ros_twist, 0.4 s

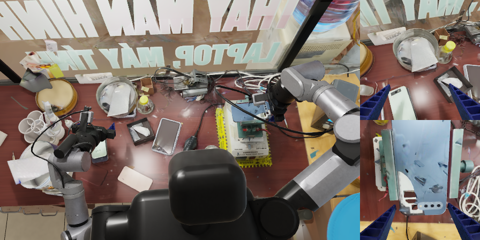R 412 -359 240, 0 17 -99, 100 1 0, 91. L 431 329 222, 76 -19 -62, -24 -97 0, 103. Camera -6 25 1287, 36 -2 -93, -9 -100 -1

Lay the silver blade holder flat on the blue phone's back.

right_twist: {linear: {x: 0.021, y: -0.066, z: 0.111}, angular: {x: 0.05, y: 0.00, z: -0.34}}
right_gripper: {position: 0.050}
left_twist: {linear: {x: 0.000, y: 0.000, z: 0.000}, angular: {x: 0.00, y: 0.00, z: 0.00}}
left_gripper: {position: 0.103}
